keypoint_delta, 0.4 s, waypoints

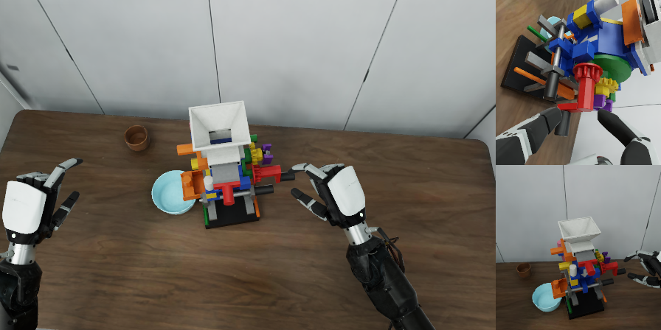R 97 791 345, -75 49 44, -18 -80 57, 36, tips -6 128 181, -7 182 178, -16 123 108, -30 128 112, -51 130 118. L -350 758 333, 51 59 63, 29 -80 52, 73, tips 53 115 170, 49 208 163, 39 129 100, 54 131 101, 76 130 103. Camera 1005, 0 90 44, 100 0 0

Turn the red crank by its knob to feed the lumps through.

R517527517490496489500495505t500500500i500500500m500500500 L500500500502495503498505497t500501500i500499500
